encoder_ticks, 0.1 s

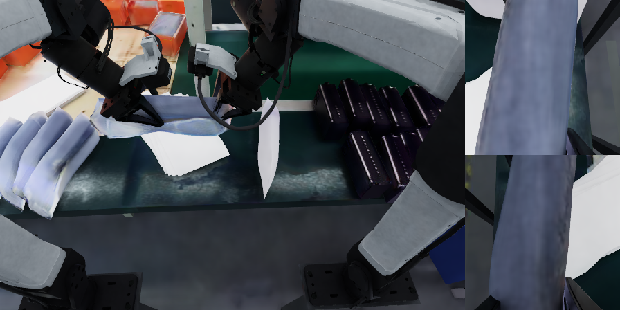R joints 29 97 87 -61 -31 -55, 287 -2 205, -1 59 -81, 100 -1 -2, 36. L joints -9 93 81 -72 36 79, 287 112 198, -1 -60 -80, -100 0 1, 36. Camera -74 -10 571, 57 -4 -82, -5 -100 1
2376,3157,3040,1354,1690,1419,36,1941,3102,2970,1228,2462,2943,36

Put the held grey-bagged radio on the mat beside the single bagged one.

2385,3158,3026,1370,1704,1431,0,1940,3100,2968,1234,2460,2939,0
